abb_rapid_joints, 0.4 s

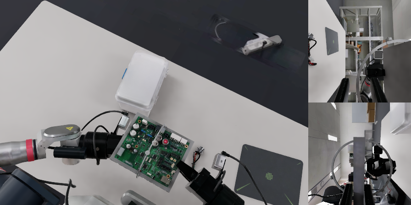R joints -10 -48 8 -127 56 -43 100, 267 -51 328, 21 98 1, 0 2 -100, 15. L joints -8 57 -30 -119 -9 -25 -42, 274 74 240, 44 -90 -2, 0 -2 100, 32. Camera 151 -31 1102, 30 17 -94, 49 -87 0
T_ROB_R: MoveAbsJ [-9.9,-48.3,8.5,-127.2,55.5,-43.2,99.9], vmax, fine, tool0;
T_ROB_R: g_MoveTo 15.4;
T_ROB_L: MoveAbsJ [-7.5,57.3,-29.8,-118.8,-9.2,-25.0,-42.1], vmax, fine, tool0;
T_ROB_L: g_MoveTo 31.5;

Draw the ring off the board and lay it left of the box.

T_ROB_R: g_MoveTo 0.0;
T_ROB_L: MoveAbsJ [-8.0,56.5,-30.7,-119.5,-9.8,-22.7,-41.8], vmax, fine, tool0;
T_ROB_L: g_MoveTo 30.3;
